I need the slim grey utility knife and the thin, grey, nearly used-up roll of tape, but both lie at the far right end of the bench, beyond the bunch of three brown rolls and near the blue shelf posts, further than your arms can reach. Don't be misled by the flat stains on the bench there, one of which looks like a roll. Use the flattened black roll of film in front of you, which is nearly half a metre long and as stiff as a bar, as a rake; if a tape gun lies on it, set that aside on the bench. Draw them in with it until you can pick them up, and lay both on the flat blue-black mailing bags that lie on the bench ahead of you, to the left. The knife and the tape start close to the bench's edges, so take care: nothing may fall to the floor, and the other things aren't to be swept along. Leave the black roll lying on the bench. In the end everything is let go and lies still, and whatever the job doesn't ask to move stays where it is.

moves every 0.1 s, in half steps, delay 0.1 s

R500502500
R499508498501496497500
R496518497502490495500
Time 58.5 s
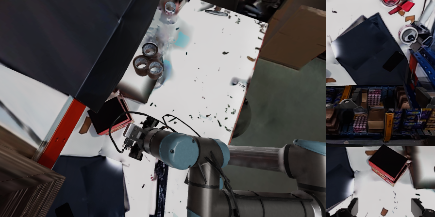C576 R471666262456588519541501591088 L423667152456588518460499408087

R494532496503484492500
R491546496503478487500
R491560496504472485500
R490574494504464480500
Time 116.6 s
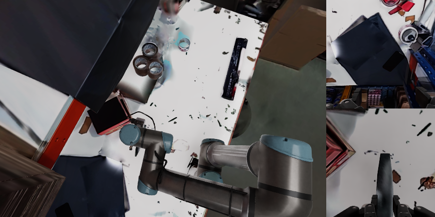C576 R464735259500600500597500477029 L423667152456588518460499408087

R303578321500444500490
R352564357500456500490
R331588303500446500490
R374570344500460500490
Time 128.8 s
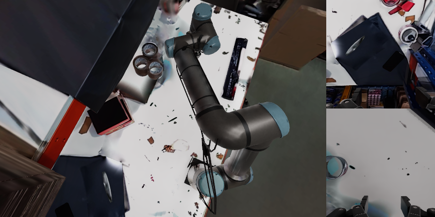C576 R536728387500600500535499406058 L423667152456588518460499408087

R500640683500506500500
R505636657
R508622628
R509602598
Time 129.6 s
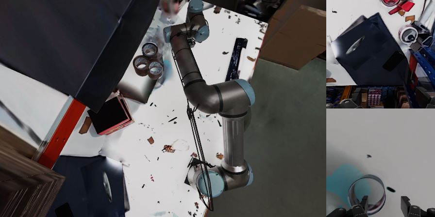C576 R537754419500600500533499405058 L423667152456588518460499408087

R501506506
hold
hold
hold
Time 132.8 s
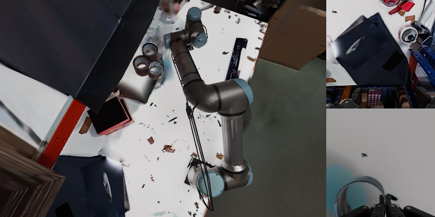C576 R537765418501600499532499405005 L423667152456588518460499408087

R499440503
R499438503
R499438503
R499450503
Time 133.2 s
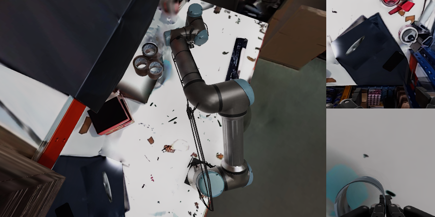C576 R537760418501600499532499405005 L423667152456588518460499408087

R499462503
R499474503
R499482503
R499486503
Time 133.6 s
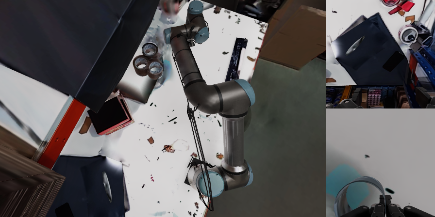C576 R537756418501600499532499405005 L423667152456588518460499408087

R499492503
hold
hold
hold
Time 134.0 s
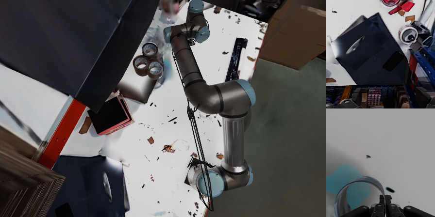C576 R537754419500600500532500405005 L423667152456588518460499408087

R499504498
R499504498
R499504498
R501504497
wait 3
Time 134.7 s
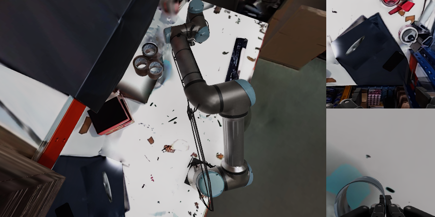C576 R537754418500600500532500405005 L423667152456588518460499408087

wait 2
R497494495
R486482476
R471464447500496500496
R454446409500492500496
R443430370500488500496
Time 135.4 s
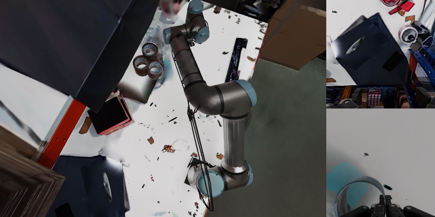C576 R536753417500600500533500405005 L423667152456588518460499408087

R439422329500486500496
R441422297500484500496
R449428273500482500496
R459440259500482500496
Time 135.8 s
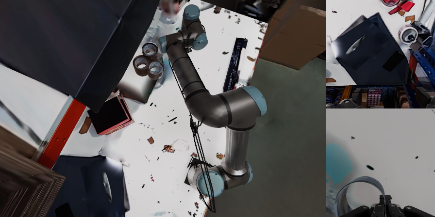C576 R528743397500600500538500408005 L423667152456588518460499408087

R471456259500482500496
R483470274500484500496
R493484304500488500496
R499492351500490500496
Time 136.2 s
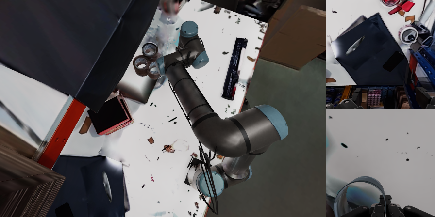C576 R524737369500600500545500411005 L423667152456588518460499408087

R503498403
R501500444
R501502470
R500502487
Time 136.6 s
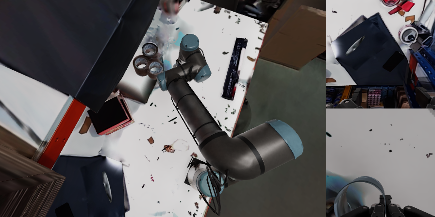C576 R524736355500600500548500412005 L423667152456588518460499408087

R499502494
hold
hold
hold
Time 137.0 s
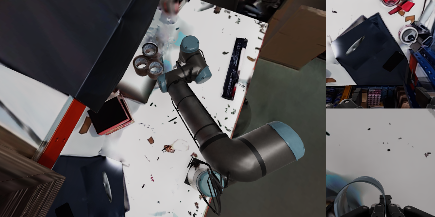C576 R524736354500600500548500412005 L423667152456588518460499408087

hold
R487500488500498500496
R452500453500488500496
R406500397500474500496
R362504332500458500496
R335512265500442500496
R368512300500452500496
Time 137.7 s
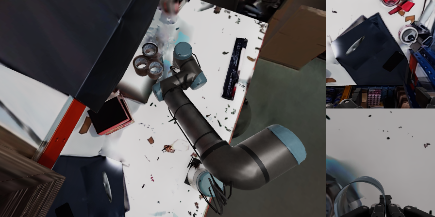C576 R514736343500600500556500417005 L423667152456588518460499408087

R375522261500442500496
R394534235500436500496
R423530284500448500496
R441544263500442500496
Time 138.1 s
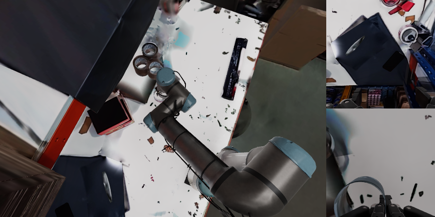C576 R498738315500600500574500433005 L423667152456588518460499408087

R466554262500440500496
R487562265500438500496
R503564288500442500496
R512554337500454500496
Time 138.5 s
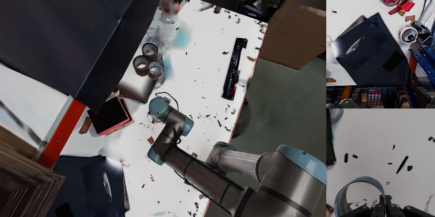C576 R492744286500600500588500453005 L423667152456588518460499408087

R513538393500470500496
R510524439500482500496
R505512470500492500496
R502506486
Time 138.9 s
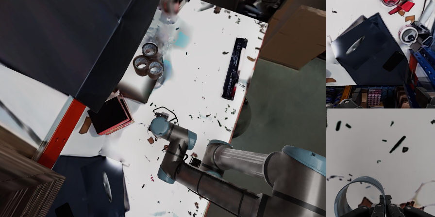C576 R493749271500600500595500467005 L423667152456588518460499408087

R502504495
hold
hold
hold
